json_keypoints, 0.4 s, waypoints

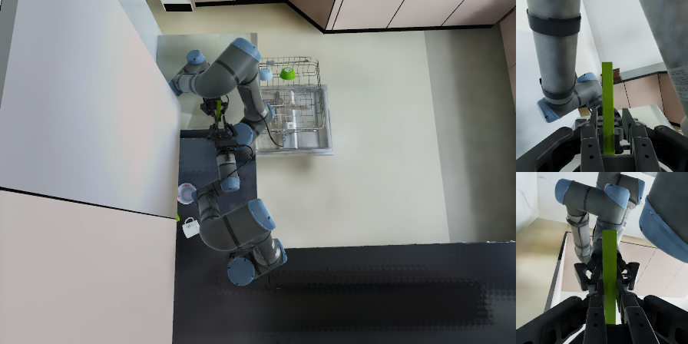R 98 -367 1126, -23 92 31, -95 -15 -26, 16. L 83 -349 1167, 15 -99 -2, -96 -14 -26, 32. Camera -76 141 2418, 0 -20 -98, -100 2 0
{"right": {"points": [124.9, -477.8, 1088.4, 114.7, -364.3, 1130.2, 80.7, -369.5, 1121.0]}, "left": {"points": [64.2, -230.8, 1169.0, 58.0, -353.1, 1159.9, 107.6, -345.6, 1173.3]}}

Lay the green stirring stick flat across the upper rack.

{"right": {"points": [124.7, -477.6, 1088.5, 107.3, -365.3, 1128.3, 87.8, -368.3, 1123.0]}, "left": {"points": [62.7, -221.1, 1174.0, 56.6, -343.4, 1165.1, 106.3, -335.8, 1178.6]}}
